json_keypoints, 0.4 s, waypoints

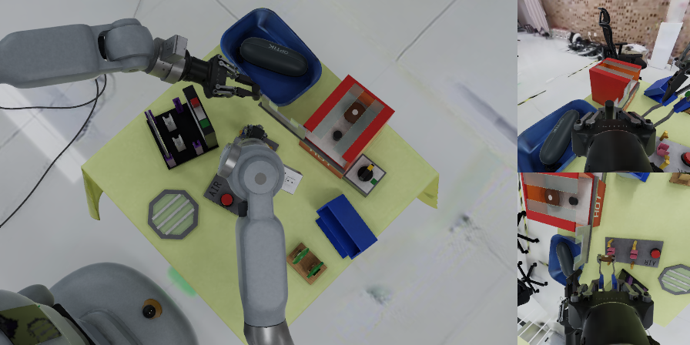R 582 42 210, 23 38 -90, -90 -26 -35, 35. L 681 113 181, 54 -66 -53, -77 -63 0, 19. Camera 361 -228 1448, 15 16 -98, 72 -69 0
{"right": {"points": [553.4, -2.9, 317.0, 606.5, 49.5, 219.1, 556.7, 35.1, 199.9]}, "left": {"points": [617.0, 191.9, 244.2, 666.1, 100.6, 180.7, 696.3, 125.3, 180.6]}}

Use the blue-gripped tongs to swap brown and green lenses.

{"right": {"points": [564.2, 0.1, 299.7, 608.3, 49.2, 197.0, 567.0, 37.2, 183.4]}, "left": {"points": [617.0, 191.9, 244.1, 668.5, 102.5, 180.7, 693.8, 123.2, 180.6]}}
